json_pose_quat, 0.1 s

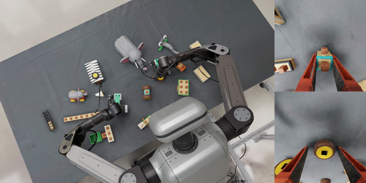R 395 -157 21, 1 0 -100, -27 -96 -1, 73. L 347 160 17, 15 -9 -98, -48 -88 0, 31. Camera 151 139 1281, 18 -10 -98, -49 -87 0
{"right": {"position": [0.395, -0.157, 0.021], "rotation": [0.003, -0.990, 0.138, -0.006], "gripper": 0.073}, "left": {"position": [0.347, 0.160, 0.017], "rotation": [0.023, 0.965, -0.248, 0.084], "gripper": 0.031}}

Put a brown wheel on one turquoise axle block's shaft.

{"right": {"position": [0.393, -0.157, 0.018], "rotation": [0.003, -0.990, 0.140, -0.006], "gripper": 0.039}, "left": {"position": [0.346, 0.161, 0.029], "rotation": [0.023, 0.965, -0.247, 0.082], "gripper": 0.019}}
